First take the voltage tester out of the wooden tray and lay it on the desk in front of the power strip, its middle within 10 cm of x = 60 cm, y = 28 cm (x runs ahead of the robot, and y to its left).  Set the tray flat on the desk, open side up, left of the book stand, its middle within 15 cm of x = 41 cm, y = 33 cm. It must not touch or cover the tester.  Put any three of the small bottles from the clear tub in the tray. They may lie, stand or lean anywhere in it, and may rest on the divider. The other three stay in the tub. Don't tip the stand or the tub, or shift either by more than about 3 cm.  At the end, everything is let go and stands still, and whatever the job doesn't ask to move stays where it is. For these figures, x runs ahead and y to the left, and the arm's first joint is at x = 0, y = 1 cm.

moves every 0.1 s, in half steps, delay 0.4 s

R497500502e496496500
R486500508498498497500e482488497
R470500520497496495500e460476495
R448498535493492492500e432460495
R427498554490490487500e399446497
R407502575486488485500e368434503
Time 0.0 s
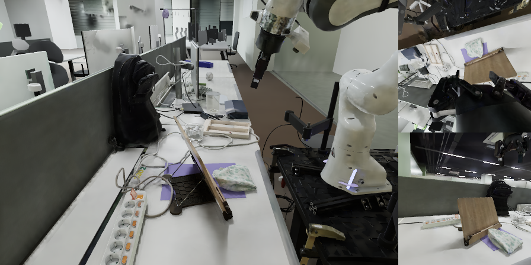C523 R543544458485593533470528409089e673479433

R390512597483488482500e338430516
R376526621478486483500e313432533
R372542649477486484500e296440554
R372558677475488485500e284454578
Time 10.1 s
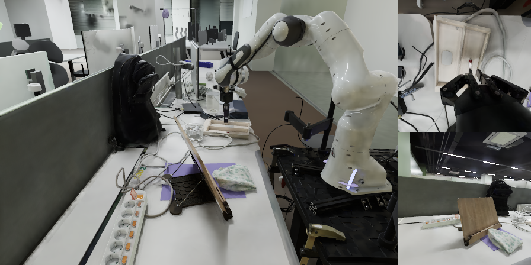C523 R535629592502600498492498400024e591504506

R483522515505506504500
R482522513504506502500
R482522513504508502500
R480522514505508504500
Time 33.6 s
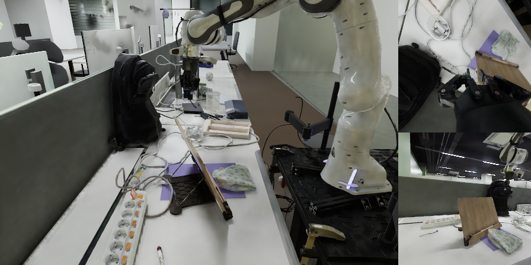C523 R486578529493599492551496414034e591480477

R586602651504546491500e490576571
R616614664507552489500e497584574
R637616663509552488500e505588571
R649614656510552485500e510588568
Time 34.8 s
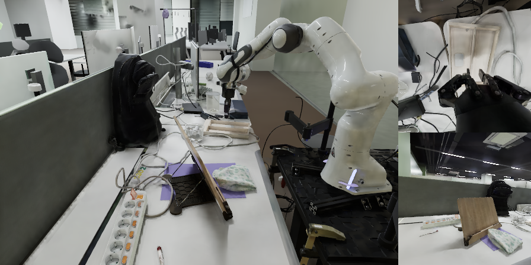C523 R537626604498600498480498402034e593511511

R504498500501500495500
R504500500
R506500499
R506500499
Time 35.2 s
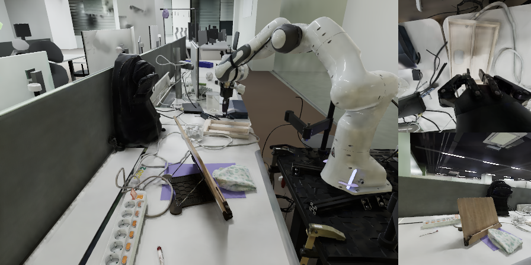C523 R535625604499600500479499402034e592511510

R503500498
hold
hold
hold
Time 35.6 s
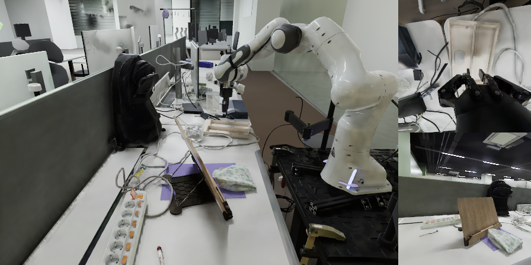C523 R535625605500600500479500402034e591511510

hold
hold
R498528501
R498558501
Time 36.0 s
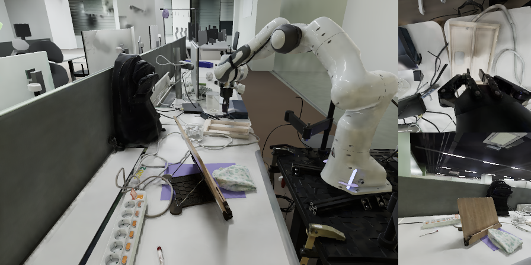C523 R535625605501600500479500402034e591511510

R498576501500502500500
R496582505
R492576509
R491562512505502504500
R490548515506502503500
R490538515506502503500
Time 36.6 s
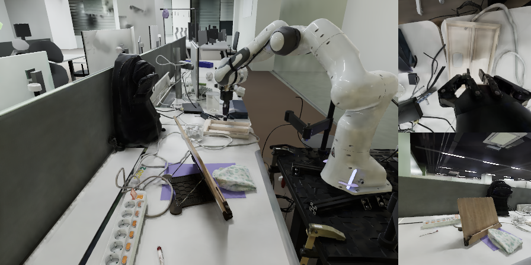C523 R536631603502600498479498402034e591514511

R492530514
R494526513
R494526513
R494526513
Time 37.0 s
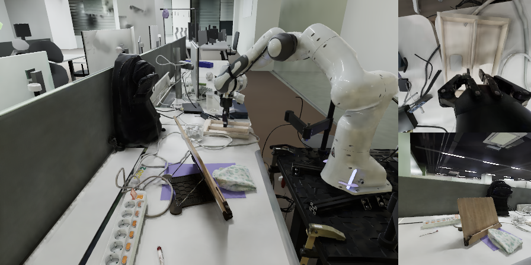C523 R536640603502600498479498402034e589519513

R494526513
R495522512
R495516512
R495510512
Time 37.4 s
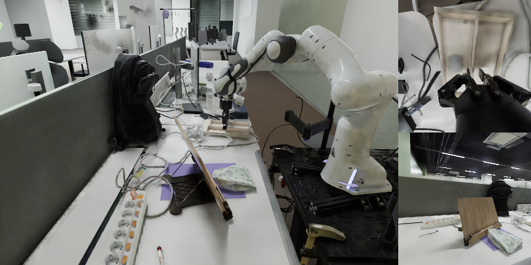C523 R536643603501600498479499402034e589521513

R495506512
R495506512
R496506509
R499506505
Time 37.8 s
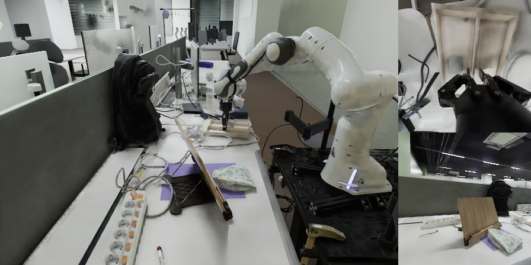C523 R536646603501600498479499402034e589523514

R499504503
hold
hold
hold
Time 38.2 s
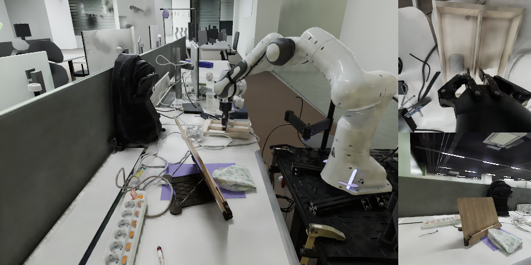C523 R535646604500600500478500402034e589523514

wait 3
R502500499497498499466
R502500499497498499466
R502500499497498499470
R501500497497498499479
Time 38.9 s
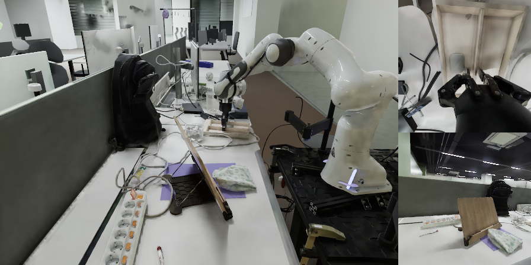C523 R535646605500600501478501402034e589524514

R502500496497498499489
R501500497498500501495
R501500497498500501495
R501500497500500500495
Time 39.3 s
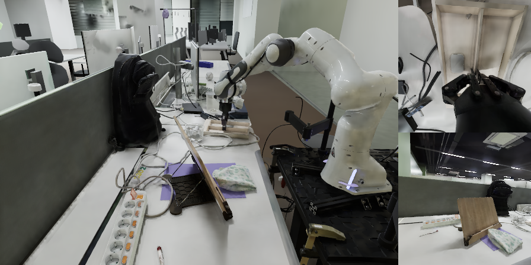C523 R535646605500600501478501402005e589524514

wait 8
R502456499
R502410499
R501368497
R504334495
R507366489
R512414484
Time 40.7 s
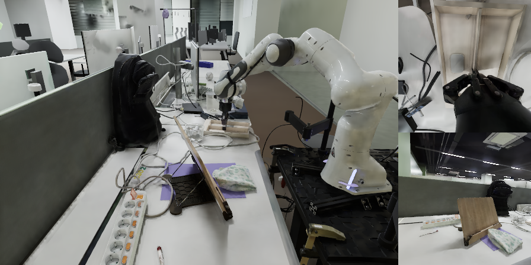C523 R535645605500600501478501402005e589523514

R513462483
R512492484
R509500488
R508496493
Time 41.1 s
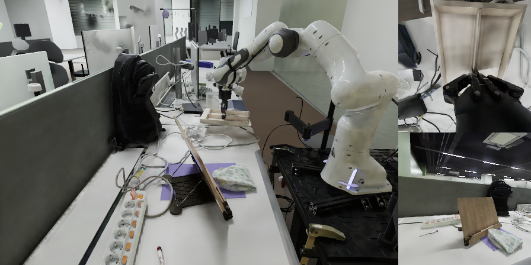C523 R534627607500600501478501402005e590514511

R503490498
R503486501
R501488502
R501492502
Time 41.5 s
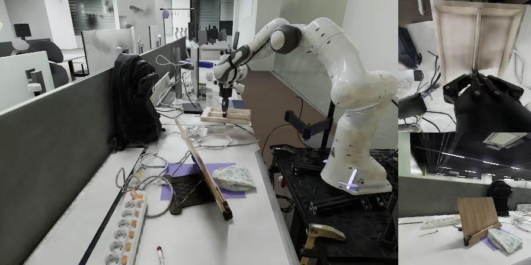C523 R535625605501600500478500402005e591511510

hold
hold
R498504501
R498504501
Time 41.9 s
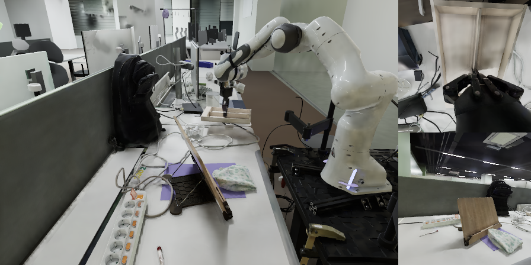C523 R535624604501600500478500402005e591510510

hold
hold
hold
hold
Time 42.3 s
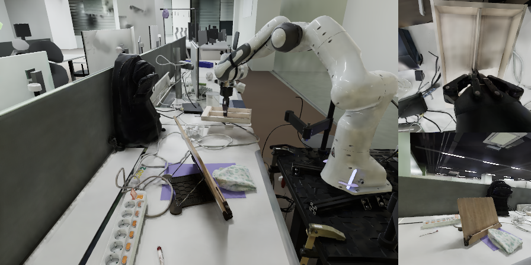C523 R535624604501600500478500402005e591509509

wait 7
R486474464500498500495
R475448425
R466424386498496501495
R466404358497496499495
R484420385
R491420381
R494422378499502498495
R490418364
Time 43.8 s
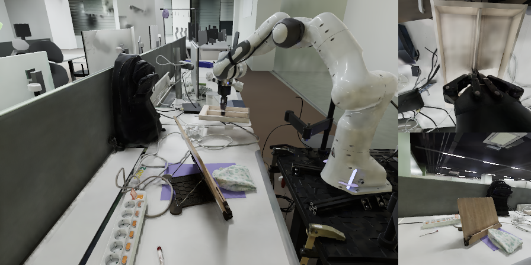C523 R530619597500600500481500402005e591504505

R484410354502500499495
R481404349
R483402348502500499495
R487402350
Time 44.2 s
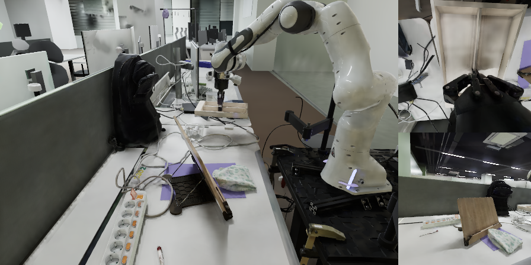C523 R525606580500600499483499401005e593490494

R491404353500500496495
R492406354
R490406355500500496495
R488406356
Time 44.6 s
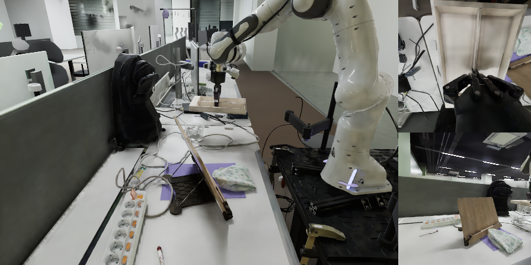C523 R519594562499600500485500401005e596481483

R489406358500500496495
R487406359
R487406362
R490420376499502498495
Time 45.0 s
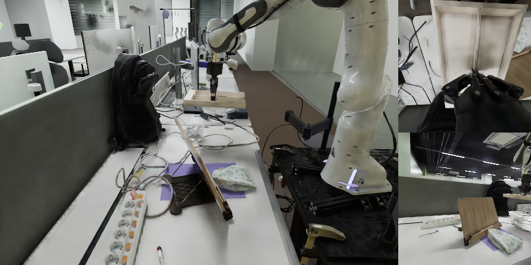C523 R513581542499600500488500401005e601473471

R494432390
R497444400
R502460425
R502470420496504498495
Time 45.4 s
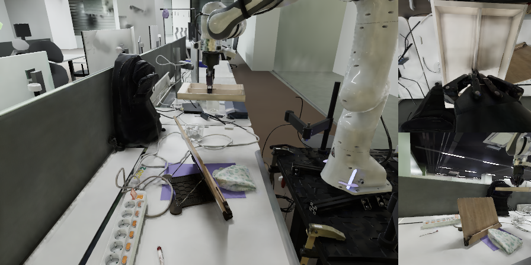C523 R508567522500600501490501401005e607468461

R504476412
R505478397495502499495
R506480411495504499495
R511484408
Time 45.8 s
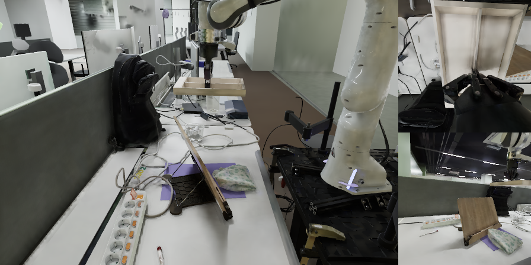C523 R506559509500600502491502400005e611466454

R516488405496504500495
R518492397
R519494413
R519496410497504499495
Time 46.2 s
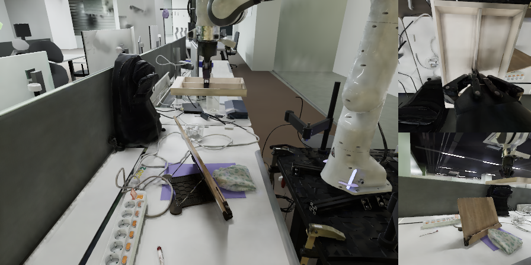C523 R505557498500600502493502400005e614466451

R518500408
R519502398496504500495
R517502414
R517504414
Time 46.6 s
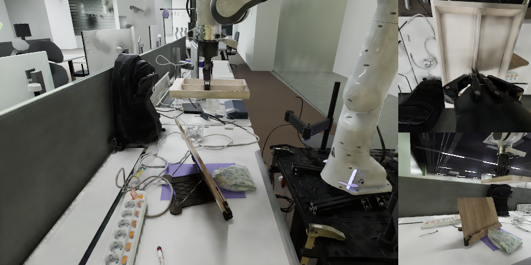C523 R505556486500600502494502400005e617465446

R519506413497504502495
R518508404
R515506419
R516508417499504503495
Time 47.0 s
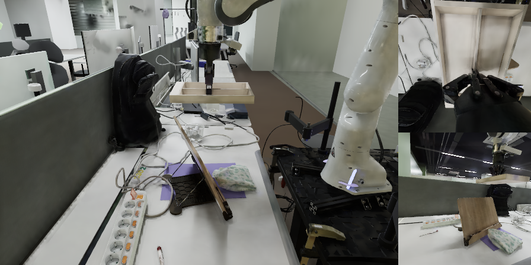C523 R507557473501600501495501400005e620465443

R517510414
R518512404497502502495
R515510419
R514508418
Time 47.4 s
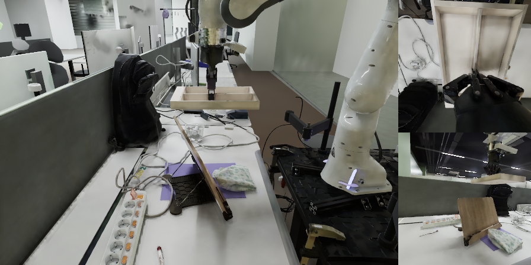C523 R509559460501600501496501400005e624464439

R515508415
R516512405498504504495
R514508420
R514510418
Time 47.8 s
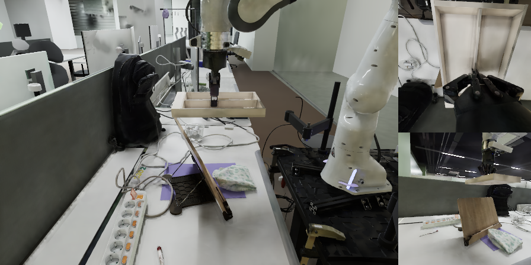C523 R510561449502600501497501400005e626465437

R516510417
R517512407497504502495
R515508422
R514508418
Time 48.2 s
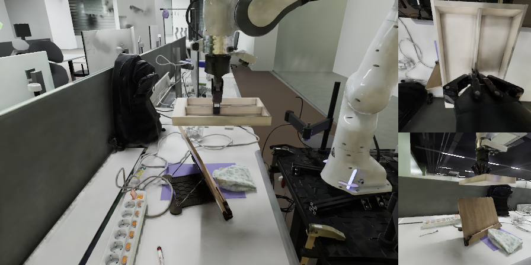C523 R512563436501600502498502400005e628465435

R513508416
R515512406497504502495
R514510420
R513512416
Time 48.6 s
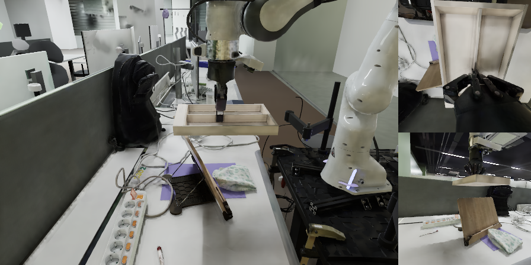C523 R514565424501600502499502400005e629465434

R511514412
R513516402496504500495
R509514416
R508516414495504499495
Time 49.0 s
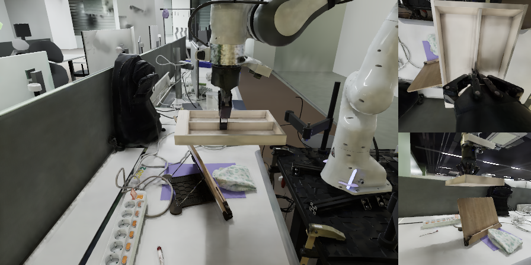C523 R515567414500600502500502400005e629465432

R506516411495504499495
R505518402495502499495
R503512415496502498495
R502522416
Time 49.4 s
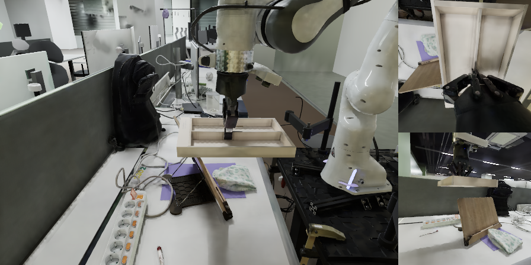C523 R518569402499600503501503400005e629465431

R499530419
R498542413
R499536427496502498495
R496546430
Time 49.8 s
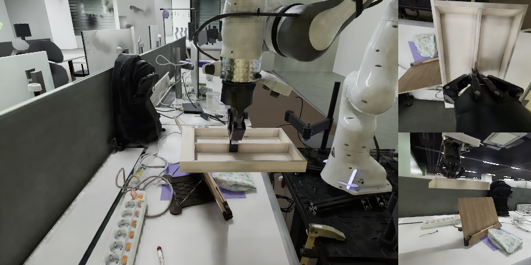C523 R520572391499600501502502400005e626465431

R497556435
R496568433
R498558441495502496495
R499566447495504496495
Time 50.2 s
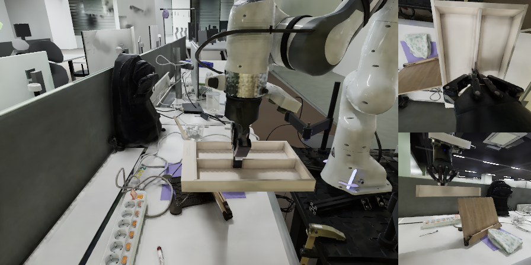C523 R521578381499600502503502400005e620466432

R496572454495504496495
R494582455496504498495
R497570460496504498495
R497576467497506495495
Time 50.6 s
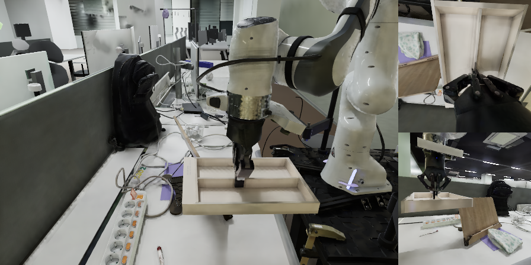C523 R522587374499600502504502400005e610467434

R494582474498506497495
R492590475498506497495
R493574476498506497495
R492580479498506497495
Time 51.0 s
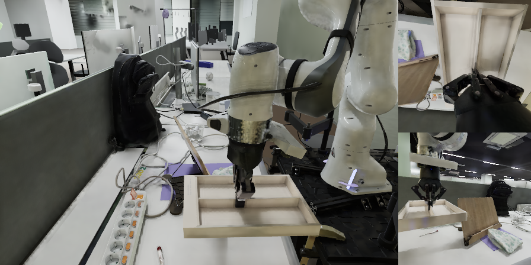C523 R523599369499600501504501400005e598471437

R490582483
R487592486
R490576487
R490580487
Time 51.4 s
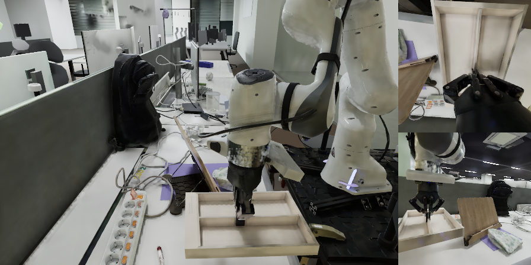C523 R523610368500600501504501400005e589475437

R488584488
R488590488
R488578488
R490572487
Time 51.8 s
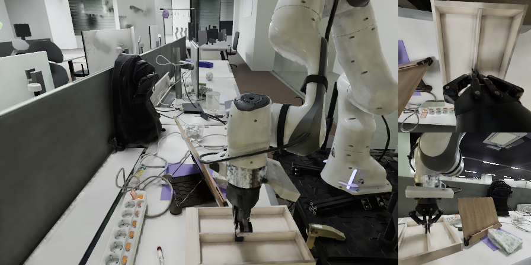C523 R523622367501600501504501400005e580481436

R488562488
R487554489
R488548491
R489540493
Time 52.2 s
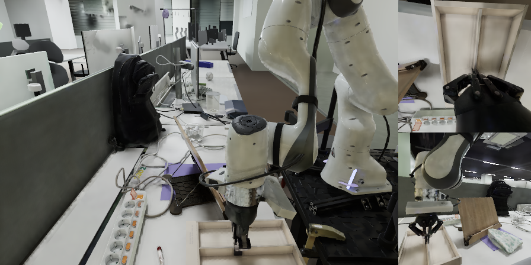C523 R523634367501600500504500400005e573487434

R489534493
R489528493
R489526493
R490524494
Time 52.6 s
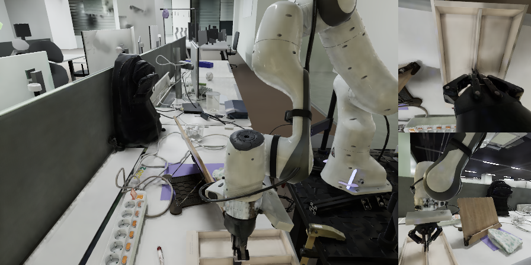C523 R523642367501600500503500400005e569492432

R490526494
R491522496
R491516496
R490510494
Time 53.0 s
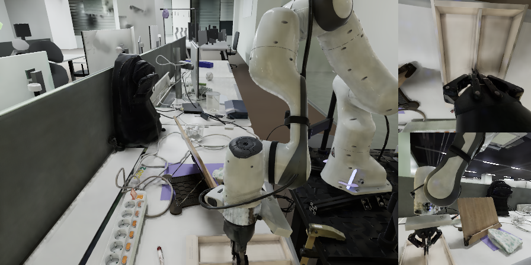C523 R523645366502600500503500400005e567494431

R490506494
R490504494
R492504498
R495504499
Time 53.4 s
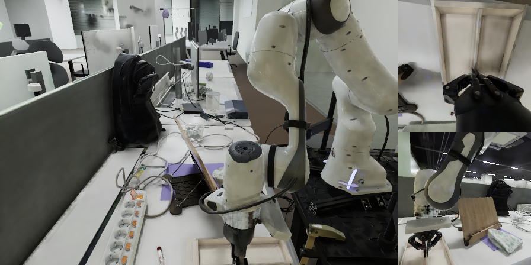C523 R523647366502600500503500400005e566496430

hold
hold
hold
hold
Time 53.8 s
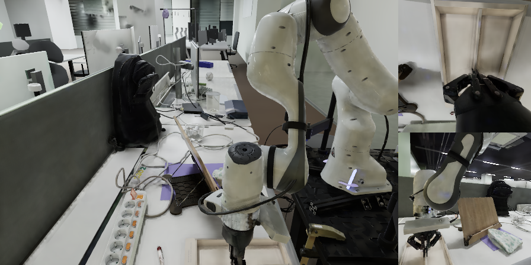C523 R522648366501600500502500400005e566497430

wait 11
R501496502500498500529
R503492501500498500529
R503450501500500500527
R502408499498500501518
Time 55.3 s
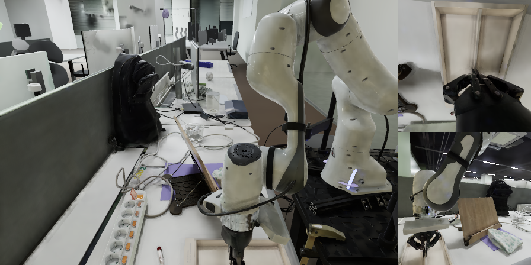C523 R522648366501600500501500400005e566497430

R502364499498508501509
R505334504498514501500
R510324524500518500500
R515326542502518499500
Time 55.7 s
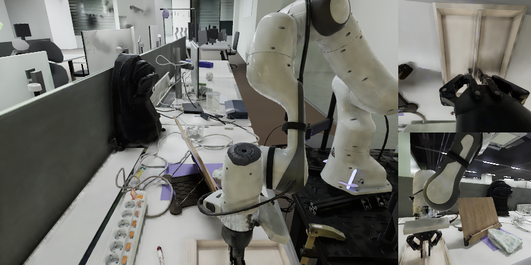C523 R522647366501600501501501400030e567496430

R515342573502518499500
R511358595501518502500
R508376618501520502500
R505388631501520502500
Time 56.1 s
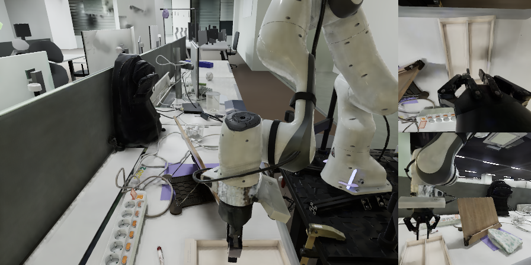C523 R519623364501600500490500400035e578484435

R504398639501520502500
R503404640502520503500
R503408640502520503500
R503408640502520503500
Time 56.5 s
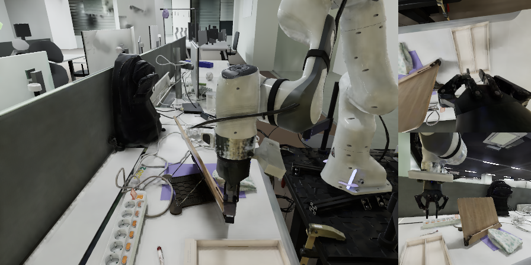C523 R518606374501600499480500402035e592473438

R500410639500520504500
R497410638500520504500
R497410634499520503500
R498412631499520503500
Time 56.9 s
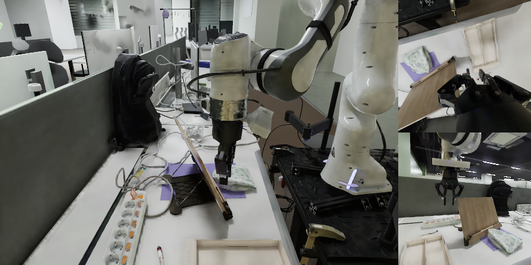C523 R516592394502600500468501405035e609467437

R496412628497520502500
R491412623495520503500
R487410621495520503500
R485410617495520503500
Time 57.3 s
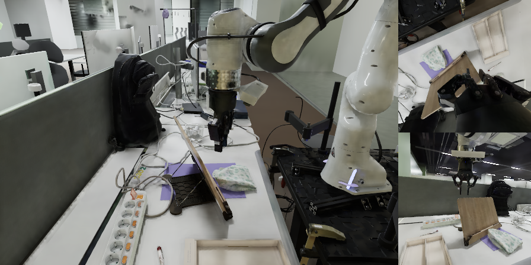C523 R514579414502600502457502410035e621465435

R484412616495520503500
R482412617495520503500
R487438581495512503500
R490462547
